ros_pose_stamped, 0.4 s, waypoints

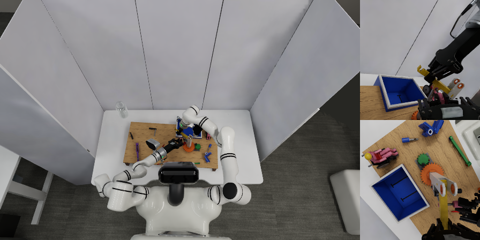R 446 -12 257, 14 18 -97, -83 56 -1, 13. L 392 -13 237, 65 -73 -23, -54 -65 54, 14. Camera -162 13 1510, 48 -2 -87, -1 -100 2
right_pose: {position: {x: 0.4459, y: -0.0123, z: 0.2571}, orientation: {x: -0.468, y: 0.876, z: 0.049, w: 0.104}}
right_gripper: {position: 0.0135}
left_pose: {position: {x: 0.3918, y: -0.0134, z: 0.2369}, orientation: {x: 0.777, y: -0.099, z: 0.469, w: 0.409}}
left_gripper: {position: 0.0139}

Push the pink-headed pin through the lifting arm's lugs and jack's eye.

right_pose: {position: {x: 0.4459, y: -0.0123, z: 0.2571}, orientation: {x: -0.468, y: 0.877, z: 0.048, w: 0.104}}
right_gripper: {position: 0.0000}
left_pose: {position: {x: 0.3994, y: -0.0182, z: 0.2368}, orientation: {x: 0.776, y: -0.099, z: 0.469, w: 0.409}}
left_gripper: {position: 0.0000}
